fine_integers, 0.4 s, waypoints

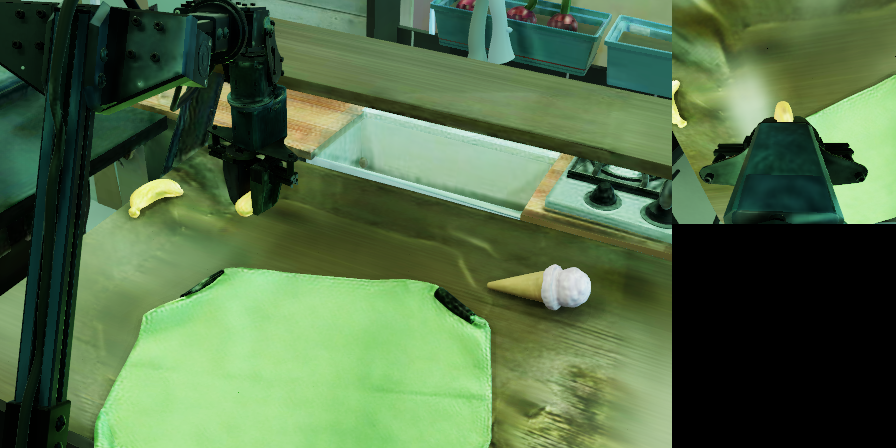R 394 123 66, -1 0 -100, -13 -99 0, 18. Camera -200 -296 515, 73 41 -55, 49 -87 0
39382,12297,6625,31313,-1977,-206,1801

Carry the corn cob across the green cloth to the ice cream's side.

34591,-2853,7043,30186,-8853,-70,0
